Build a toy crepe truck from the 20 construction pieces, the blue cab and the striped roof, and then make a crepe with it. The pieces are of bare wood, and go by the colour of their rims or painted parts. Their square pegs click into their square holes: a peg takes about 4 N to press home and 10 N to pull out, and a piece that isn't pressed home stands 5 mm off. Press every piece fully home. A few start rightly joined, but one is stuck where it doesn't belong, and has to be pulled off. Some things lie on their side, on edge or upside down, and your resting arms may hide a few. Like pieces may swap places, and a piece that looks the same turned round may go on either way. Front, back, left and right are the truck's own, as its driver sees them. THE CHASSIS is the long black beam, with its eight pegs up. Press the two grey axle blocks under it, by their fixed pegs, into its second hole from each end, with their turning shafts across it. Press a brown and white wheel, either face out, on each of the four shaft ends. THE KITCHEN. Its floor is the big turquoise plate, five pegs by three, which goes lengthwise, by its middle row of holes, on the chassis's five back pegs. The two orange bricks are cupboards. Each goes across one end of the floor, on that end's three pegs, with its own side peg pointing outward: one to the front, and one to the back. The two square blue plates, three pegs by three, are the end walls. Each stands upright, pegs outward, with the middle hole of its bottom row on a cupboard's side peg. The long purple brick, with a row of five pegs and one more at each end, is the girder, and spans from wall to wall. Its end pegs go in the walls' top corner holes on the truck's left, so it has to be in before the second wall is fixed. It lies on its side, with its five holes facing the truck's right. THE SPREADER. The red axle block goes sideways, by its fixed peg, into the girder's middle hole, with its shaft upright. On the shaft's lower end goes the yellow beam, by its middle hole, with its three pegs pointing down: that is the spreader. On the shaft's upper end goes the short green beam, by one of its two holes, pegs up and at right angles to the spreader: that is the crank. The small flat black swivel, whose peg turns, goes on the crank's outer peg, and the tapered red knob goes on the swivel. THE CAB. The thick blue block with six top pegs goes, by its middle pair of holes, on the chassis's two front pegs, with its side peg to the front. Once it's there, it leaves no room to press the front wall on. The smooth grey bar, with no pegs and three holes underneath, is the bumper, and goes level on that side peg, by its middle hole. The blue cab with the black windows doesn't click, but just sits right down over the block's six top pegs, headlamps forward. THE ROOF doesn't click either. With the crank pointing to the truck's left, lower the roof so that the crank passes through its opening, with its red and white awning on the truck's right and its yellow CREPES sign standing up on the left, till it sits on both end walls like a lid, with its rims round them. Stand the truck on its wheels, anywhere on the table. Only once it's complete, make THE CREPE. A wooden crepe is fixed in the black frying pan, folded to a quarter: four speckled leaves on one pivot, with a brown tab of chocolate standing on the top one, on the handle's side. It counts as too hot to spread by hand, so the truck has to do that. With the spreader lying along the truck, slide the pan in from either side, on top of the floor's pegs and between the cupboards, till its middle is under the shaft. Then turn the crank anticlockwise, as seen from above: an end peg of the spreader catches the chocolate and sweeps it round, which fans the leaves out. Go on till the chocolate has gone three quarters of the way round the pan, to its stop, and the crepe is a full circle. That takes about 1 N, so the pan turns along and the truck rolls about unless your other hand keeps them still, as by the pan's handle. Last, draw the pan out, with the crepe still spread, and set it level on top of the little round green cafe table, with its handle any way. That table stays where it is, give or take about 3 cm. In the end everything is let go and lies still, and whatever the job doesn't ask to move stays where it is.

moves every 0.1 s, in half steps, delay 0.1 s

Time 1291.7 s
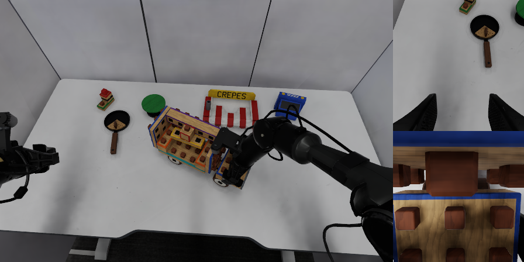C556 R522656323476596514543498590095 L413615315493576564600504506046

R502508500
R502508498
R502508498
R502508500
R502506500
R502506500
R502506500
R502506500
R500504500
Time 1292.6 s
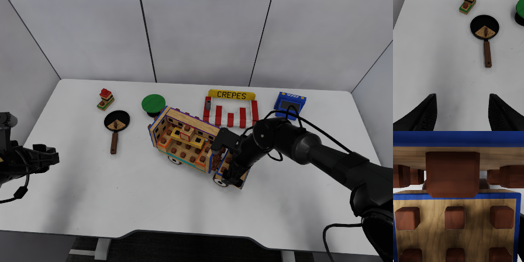C556 R522656323476596514543498590095 L413615315493576564600504506046

R500504498
R502504498
R502504500
R500504500
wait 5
R505522490494500494490
R508542479489500489490
R512546471487498487490
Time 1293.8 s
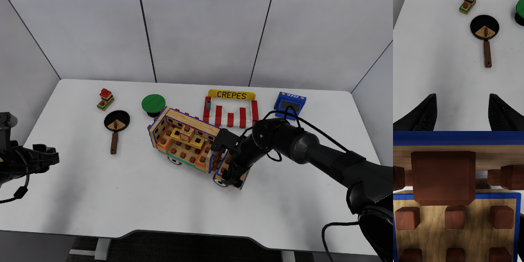C556 R522657323476596513543498590095 L413615315493576564600504506046

R519554464483498485490
R519550464483498487490
R519546462483498487490
R517544465483498489490
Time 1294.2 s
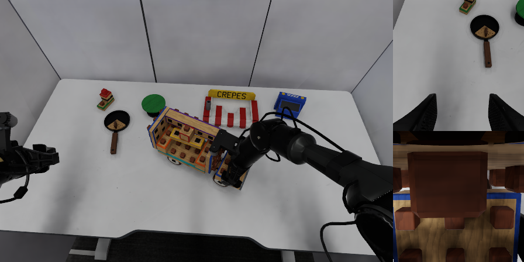C556 R521658323477597513543497590095 L413615315493576564600504506046

R517544465483500489490
R507516485494502496490
R496488504504504504490
R498492502
R498496496
R500496496
R500496496
R500496496
R500498496
R500498496
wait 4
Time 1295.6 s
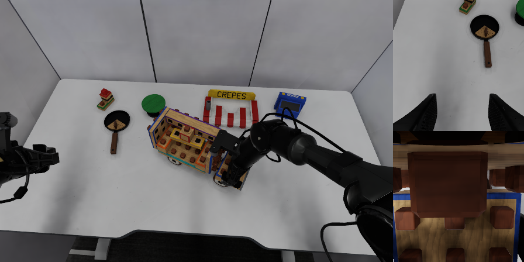C556 R522659323477596514543497590095 L413615315493576564600504506046

R500498500500502500514
R500498500500500500505
hold
R498496502
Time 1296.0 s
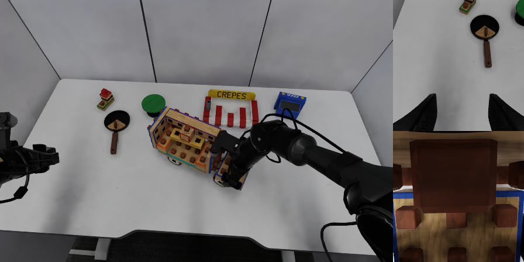C556 R522659322478597513543497590098 L413615315493576564600504506046

R498494502
R498496502
R500486502
R502476502
R506464500
R508452499
R512444499502502500500
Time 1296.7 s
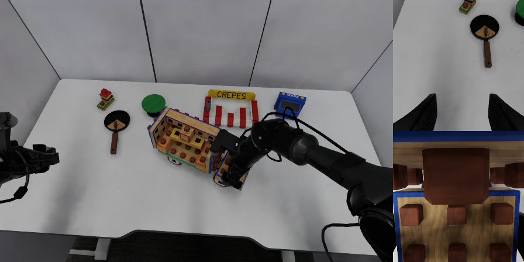C556 R522657322477596514543497590098 L413615315493576564600504506046

R516440501
R527440510504512502500
R536442521506518504500
R547454537510528505500
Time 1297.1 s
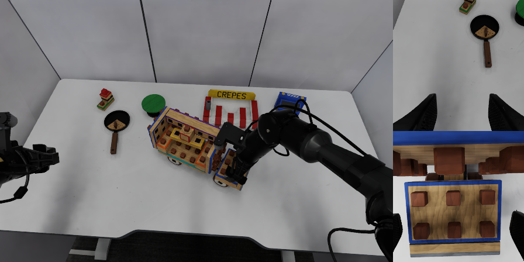C556 R524648322477596515546497589099 L413615315493576564600504506046

R552466550514536505500
R557474560519542507491
R561476568521544508491
R563486569523546508495
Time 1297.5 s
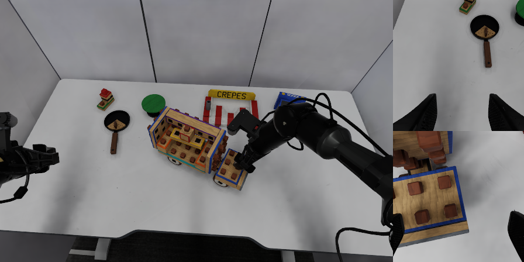C556 R532644330479595525562493578093 L413615315493576564600504506046

R563494567521546506500
R563502565521546506500
R563506567521546506500
R565512565521546506500
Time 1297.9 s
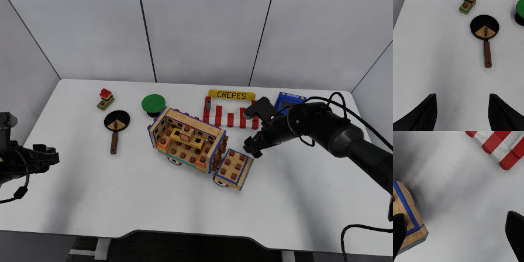C556 R542643340484590540580488559090 L413615315493576564600504506046

R567516565519546507500
R567518565519546507500
R567518565519548507500
R565516565519548507500
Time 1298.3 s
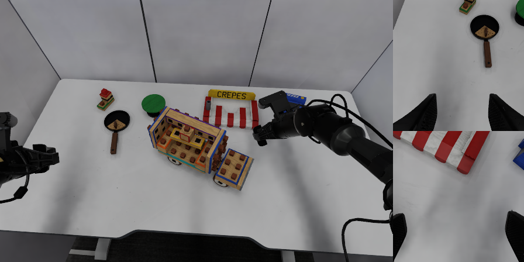C556 R553646350493586551593487535090 L413615315493576564600504506046

R565514565521546508500
R563516567521544508500
R563518569521544508500
R561522566519544507500
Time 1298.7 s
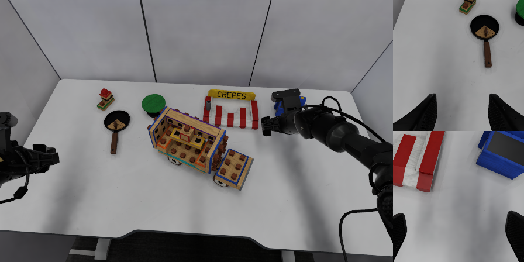C556 R564650359505581559599488508090 L413615315493576564600504506046

R561526562518542505500
R553524558518536505500
R546522555518532505500
R536520549517526507500
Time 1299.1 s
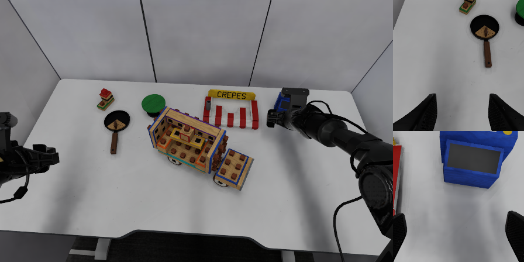C556 R574655368518576563598490483090 L413615315493576564600504506046

R529516544514520505500
R520510533510512503500
R514508527508506503500
R512508525506504502500
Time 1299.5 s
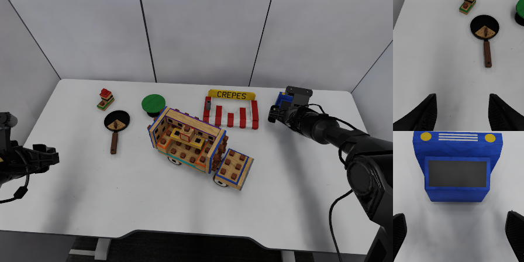C556 R578658373524572565596494472090 L413615315493576564600504506046

R510510525506502502500
R510508523506502502500
R510508521
R509508519
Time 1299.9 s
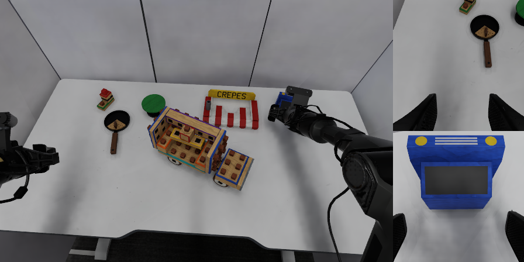C556 R579661376524571566595495470090 L413615315493576564600504506046

R509508519
R509506515
R507502514
R505498510
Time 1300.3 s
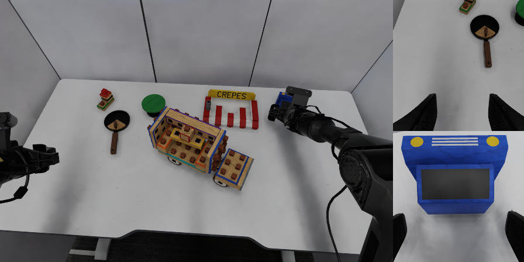C556 R580663377524571566595496470090 L413615315493576564600504506046

R505496508
R505496508
R505496508
R504496506
R502498504
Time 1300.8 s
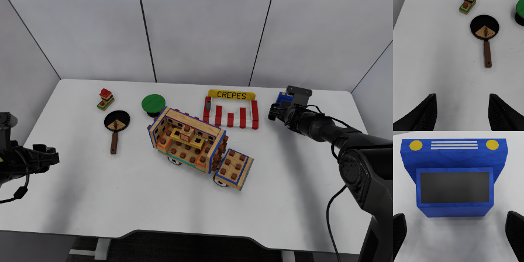C556 R580662378524570567595496470090 L413615315493576564600504506046

hold
hold
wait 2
R503514514
R506524524
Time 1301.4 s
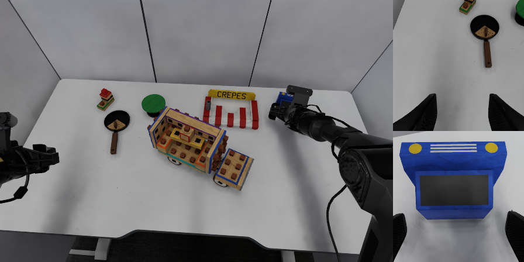C556 R580662379524570567595496470090 L413615315493576564600504506046

R508528527
R508524521
R507518517
R505514516
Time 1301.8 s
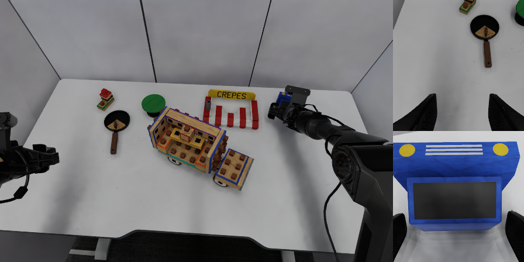C556 R582667383524570567595496470090 L413615315493576564600504506046

R503514514
R503514512
R503512512
R503512512
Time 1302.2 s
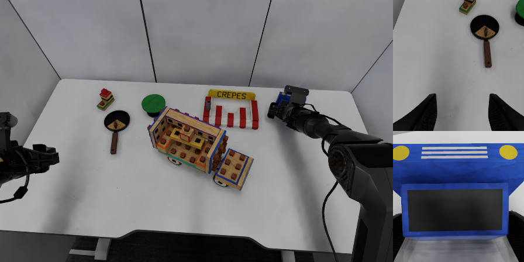C556 R582669385524570567595496470090 L413615315493576564600504506046

R503510510
R502506506500500502460
R500502502500500502460
R500500500502500502460
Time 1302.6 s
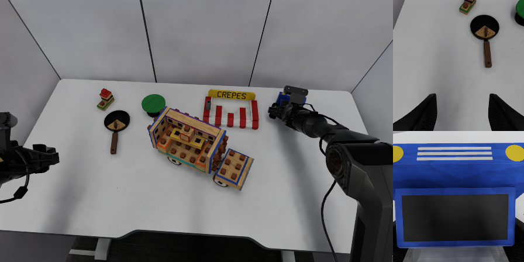C556 R583671387524570567595496470075 L413615315493576564600504506046

R500500500500500502460
R500500500500500502460
R500500498500500500460
hold
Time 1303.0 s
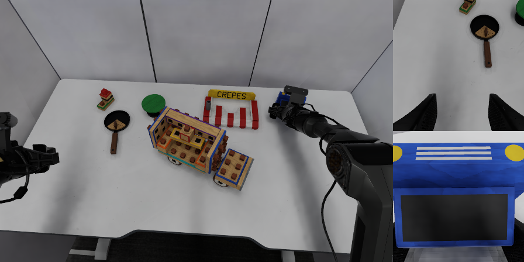C556 R583671387524570567596496471074 L413615315493576564600504506046

hold
hold
hold
R500492498
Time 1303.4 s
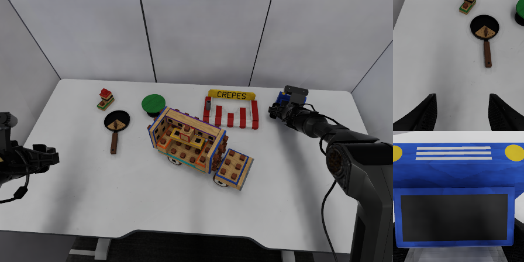C556 R583671387524570567595496470074 L413615315493576564600504506046

R500482498
R500472498500502502490
R502460498500506502490
R500446494500510506490
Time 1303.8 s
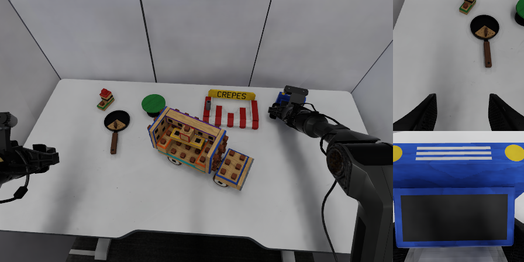C556 R582670386523571567596497471074 L413615315493576564600504506046

R499434490501516508490
R493432484499522514490
R486434479497526518490
R470436470494526525490
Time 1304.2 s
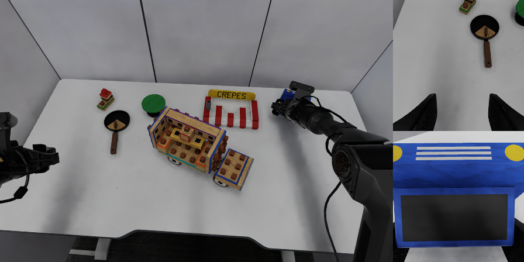C556 R583665383525574562592502461074 L413615315493576564600504506046

R457436465492526531490
R445438458489524535490
R437440457489522537490
R428444453487520539490
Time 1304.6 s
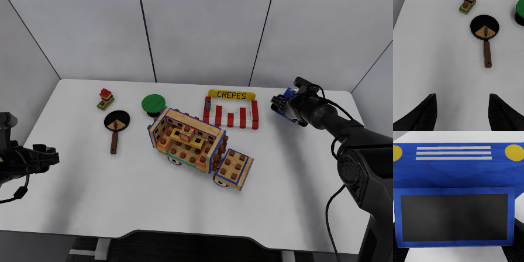C556 R578659376522582553583513446074 L413615315493576564600504506046

R424448454487518541490
R430452455489520541490
R437454457489524539490
R443456456489526537490
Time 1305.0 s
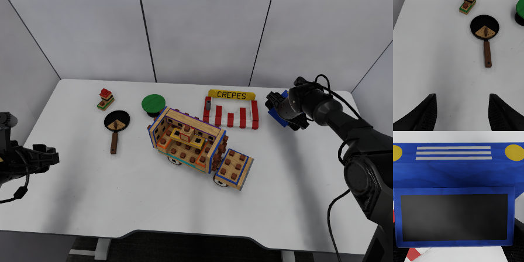C556 R568654368510589544571525434074 L413615315493576564600504506046

R444460454489528539490
R442460452489526539490
R438460451487526539490
R436462449485526539490
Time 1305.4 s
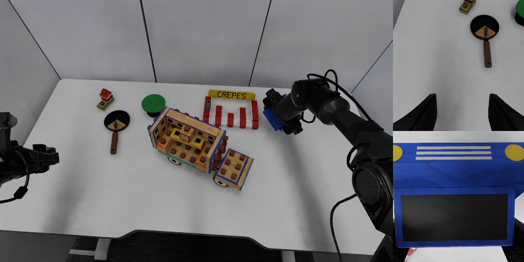C556 R560649361498593537553533422074 L413615315493576564600504506046

R434462447485526539490
R436464447485526539490
R436466447487526539490
R438466447487526539490
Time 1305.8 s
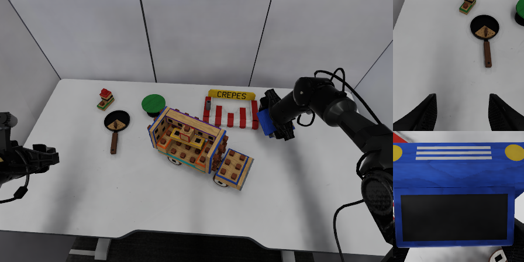C556 R552646353485594531533534412074 L413615315493576564600504506046

R438464449487526539490
R440462448485526539490
R440462448485524539490
R438464449485522539490
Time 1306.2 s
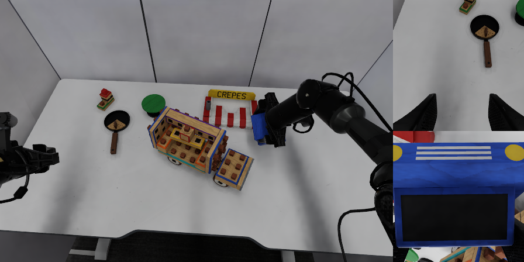C556 R544642345472592528511532406074 L413615315493576564600504506046

R438468451485522539490
R436472451487520537490
R436476453487520537490
R437476457489520537490
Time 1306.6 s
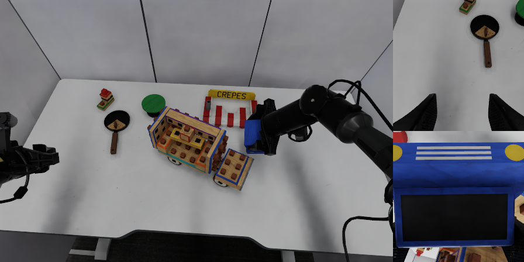C556 R536640337458588524492523403074 L413615315493576564600504506046

R437476459491522539490
R445476464493522535490
R451478468492522533490
R460480473492520529490
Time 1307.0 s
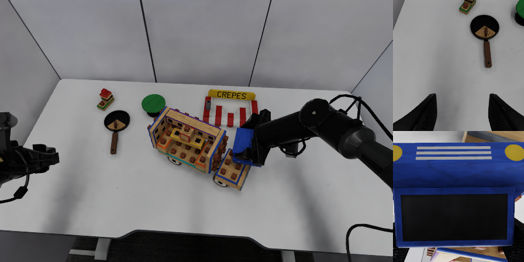C556 R527639330447581524477514404074 L413615315493576564600504506046

R464480477494518527490
R468484478494516523490
R470488480494516521490
R475496484495512518490
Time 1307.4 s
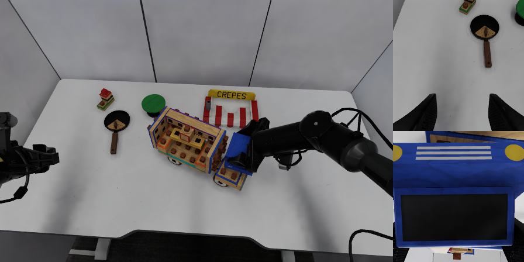C556 R523638326440576527466506406074 L413615315493576564600504506046

R479500490497510514490
R483500493499506512490
R486498495501504508490
R488498497502502506490
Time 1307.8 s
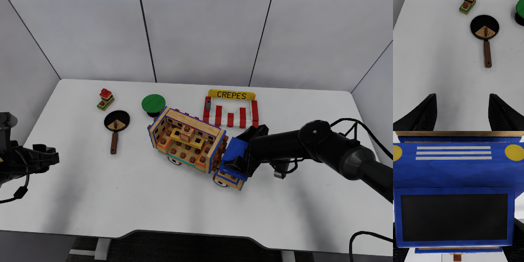C556 R521640324438573528459500409074 L413615315493576564600504506046

R488500497502500506490
R488504497502500506490
R488502497
R488498499
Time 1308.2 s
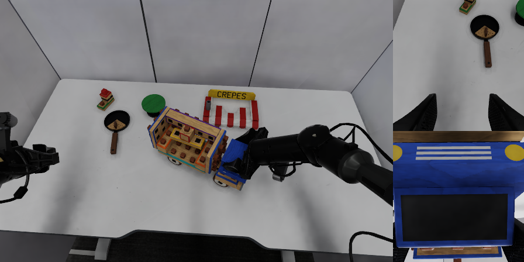C556 R521642323437572529458500409074 L413615315493576564600504506046

R488496499
R488494499
R490496499
R490496499
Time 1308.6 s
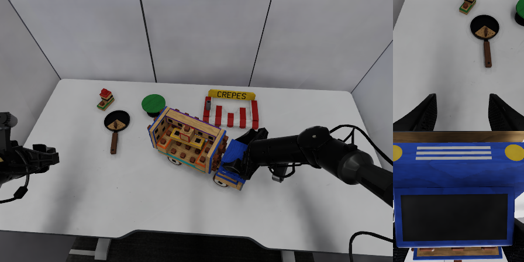C556 R521642323437572530458501409074 L413615315493576564600504506046

R492496499
R494498498
hold
hold
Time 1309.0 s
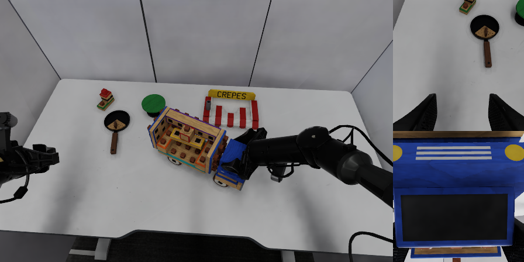C556 R520642323436571530458501409074 L413615315493576564600504506046

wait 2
R500500504
R498502506
R498502504
R498498504
R498494504
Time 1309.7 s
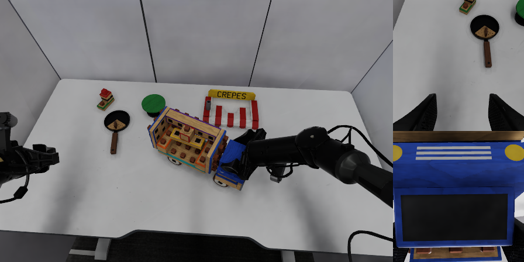C556 R520643323436571529458500409074 L413615315493576564600504506046

R498494504
R498496504
R500496504
hold
hold
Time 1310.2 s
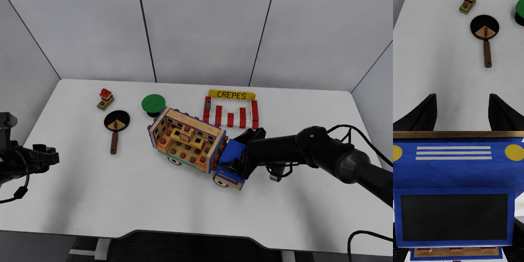C556 R520642324436571530458501409074 L413615315493576564600504506046

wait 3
R502502498
R504504498
R502508498
R502512498
R502518496
R504524496
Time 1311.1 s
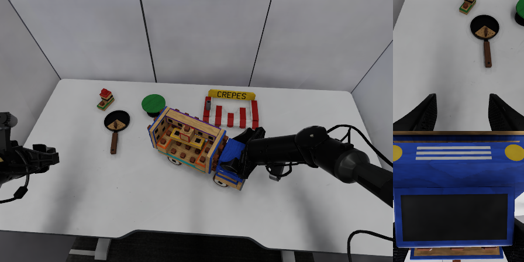C556 R519642324436571530459501409074 L413615315493576564600504506046

R506526496
R506526494496500498490
R506522494
R506518494496500496490
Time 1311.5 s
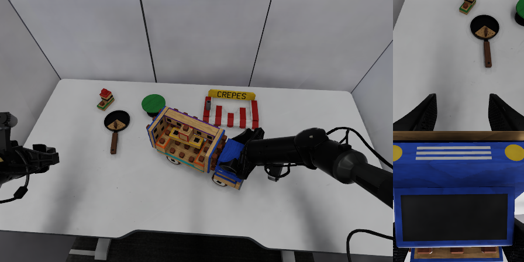C556 R519643324435569531459501409074 L413615315493576564600504506046

R508518493
R508518493
R508518493
R508518493
R508518493
R506516494
R506514494
R504512494
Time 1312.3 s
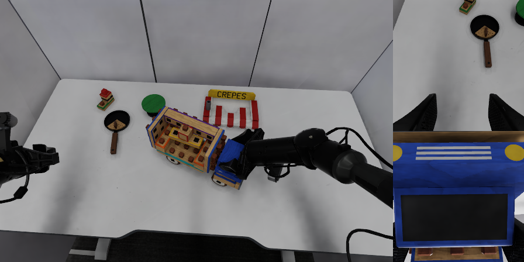C556 R519644324435570530458500409074 L413615315493576564600504506046

R502506498
hold
hold
hold
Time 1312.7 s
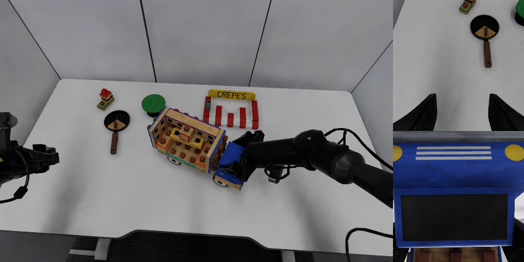C556 R520646324436571529459501409074 L413615315493576564600504506046

hold
R500498500500502502516
R500498500500502502516
R500498500500500502514
R500496502
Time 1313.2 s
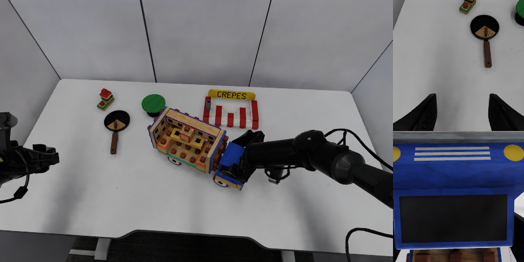C556 R520646323436572529459500409088 L413615315493576564600504506046

R498496502
R498496500
R496496500
R504490496 L501502508500502500500
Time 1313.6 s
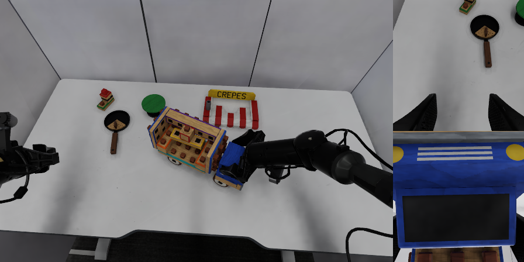C556 R520646324436571530458500409089 L413615315493576564600504506046

R512482493 L501502518498504500500
R519474489 L500502532498508500500
R523466484 L501504544498510500500
R532456478502496498500 L502510558498512500500
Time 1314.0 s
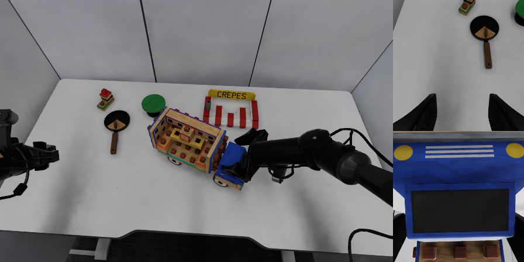C556 R522644324436571530458501409089 L413615317494577564600505504046

R540452473 L501514568498514500500
R542456469505488490500 L496520579498516500500
R540464469507482485500 L494524587498516500500
R530472474507482483500 L494520575498514500500
